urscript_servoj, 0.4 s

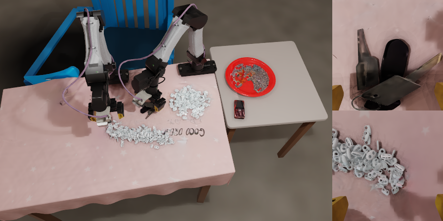R joints 0 84 59 -51 0 0, 297 -229 181, 23 0 -97, 0 -100 0, 93. L joints -55 99 54 -31 -3 -10, 196 -44 101, 18 -19 -97, -72 -70 0, 94. Camera 933 -42 1239, -52 6 -85, 13 99 -1
servoj([0.0037, 1.4732, 1.0315, -0.8916, -0.0033, -0.0004]) # right
rq_move(3) # right
servoj([-0.9684, 1.7220, 0.9463, -0.5368, -0.0451, -0.1672]) # left
rq_move(2) # left

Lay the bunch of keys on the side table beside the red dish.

rq_move(2) # right
servoj([-0.9591, 1.7596, 0.9131, -0.4794, -0.0303, -0.1434]) # left
